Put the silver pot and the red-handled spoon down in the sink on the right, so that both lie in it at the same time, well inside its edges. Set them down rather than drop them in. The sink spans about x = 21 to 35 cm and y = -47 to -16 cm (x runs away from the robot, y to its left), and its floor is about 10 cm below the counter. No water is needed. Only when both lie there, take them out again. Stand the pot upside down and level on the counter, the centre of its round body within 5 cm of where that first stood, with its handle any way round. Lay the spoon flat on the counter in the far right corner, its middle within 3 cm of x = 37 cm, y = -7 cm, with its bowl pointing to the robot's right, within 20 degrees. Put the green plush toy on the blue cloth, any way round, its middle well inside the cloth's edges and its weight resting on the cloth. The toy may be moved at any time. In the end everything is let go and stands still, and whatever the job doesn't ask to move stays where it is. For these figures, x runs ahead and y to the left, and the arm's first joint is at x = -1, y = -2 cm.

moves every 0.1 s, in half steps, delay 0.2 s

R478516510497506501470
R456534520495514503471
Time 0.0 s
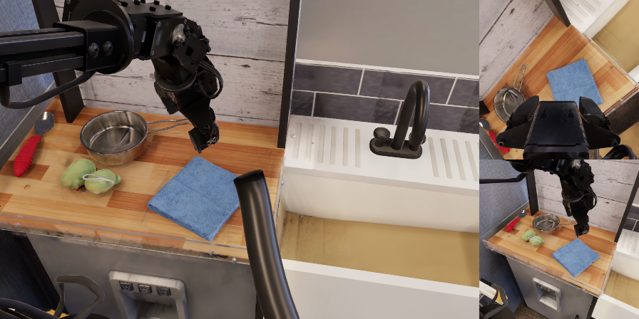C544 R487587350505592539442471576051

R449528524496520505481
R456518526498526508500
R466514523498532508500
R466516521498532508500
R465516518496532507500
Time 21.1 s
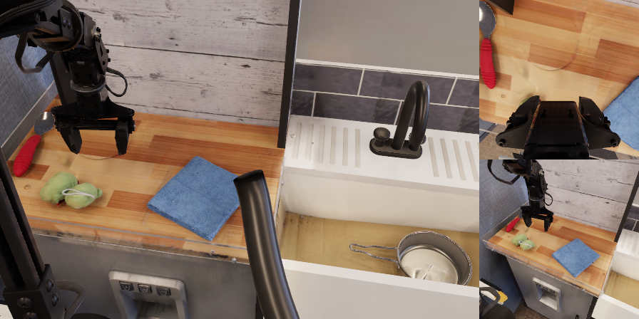C544 R452608362491600501401491494050

R419500512
R427500511
R438500510499500502500
R450500507
R463500505
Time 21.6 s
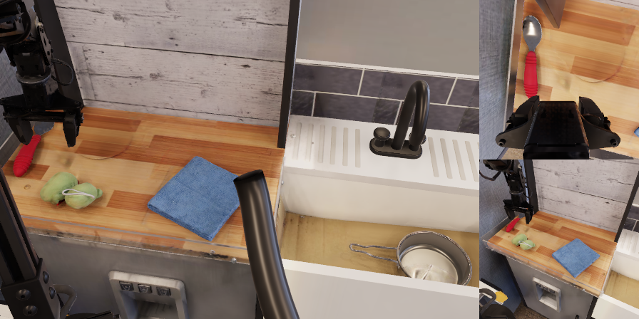C544 R434608366490599500401490495050

R472506502
R478510504501502503500
R480512502
R482512503
R482510505
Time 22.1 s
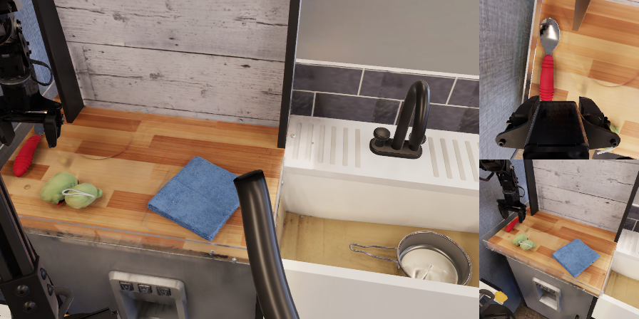C544 R429609366490599499401490495050

R482510505
R482510505
R484506503
R489502501
R491498501
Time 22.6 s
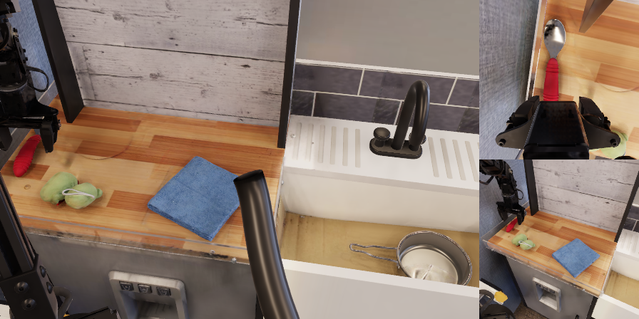C544 R427612367490599499401490495050

R491496501
R491498501
R491498501
R491498501
R491498501
R491498501
R491498501
R494498500
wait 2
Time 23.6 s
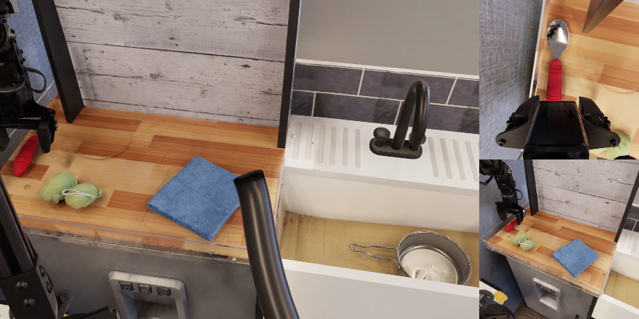C544 R425613367489599499401489496050

hold
R500512500
R501522498
R502526492
R502518494
R502516492
R502518492
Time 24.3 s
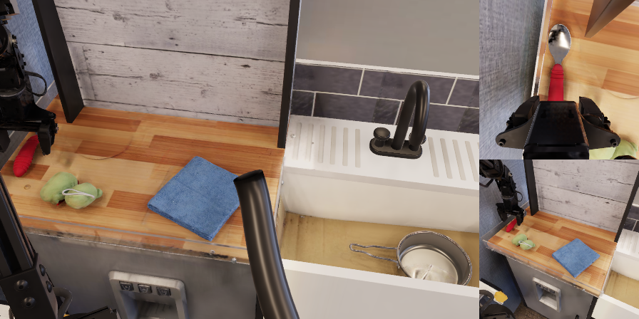C544 R425615368488599502401488496050

R503520490
R501520490496498499500
R503518490
R502514492
R502510492
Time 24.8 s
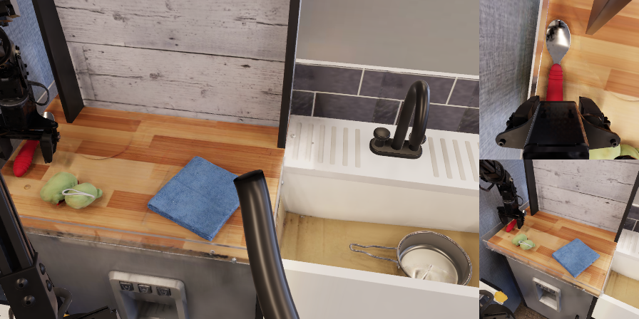C544 R425618368488599501401488497050

R502504494
R502504494
R502504494
R502504494
R502504494
R502502494
R502504494
R502504494
R502504494
R502504494
R502504494
R502504494
R502504494496498499492
R502504494496498499492
R502502494498498499484
R501502496498498499484
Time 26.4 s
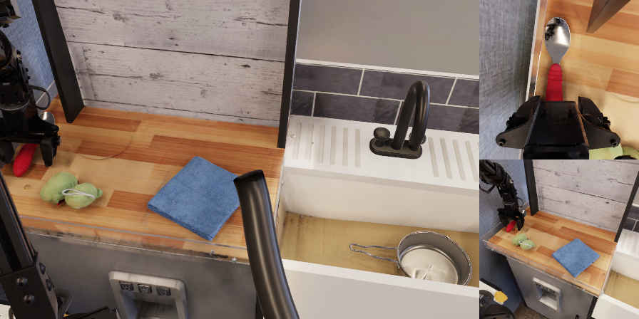C544 R425619368488599501401488497046

R501502496498498499484
R501502496498498499484
R502502494499498497484
R502502494499498497485
R501502496498498499492
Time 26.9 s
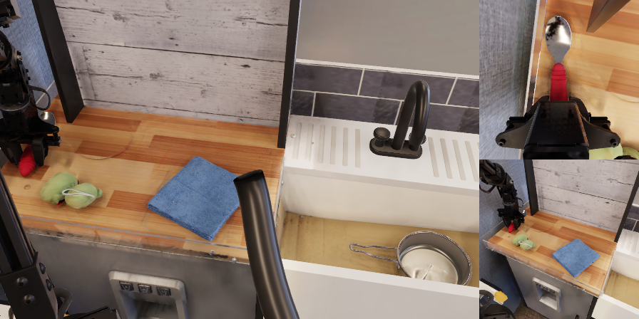C544 R425620368488599501401488497024

R501502496498498499492
R503502497498498499492
R502502494
R502502494
R501502496
R501502496
R504502495
R502502494
R501502496
R503502497
R502502494
R502502494
R503502497
hold
R502502494
R508474473
R513444452
R548432446499510497490
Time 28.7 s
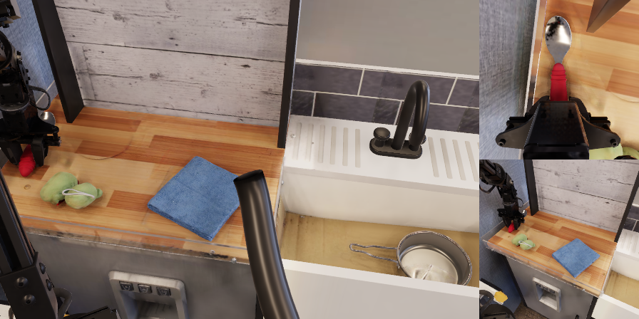C544 R425620367488599501401488498024

R578424464504522499490
R588442475503526499490
R590458488501526498490
R583468490501522498490
R555480492501514498490
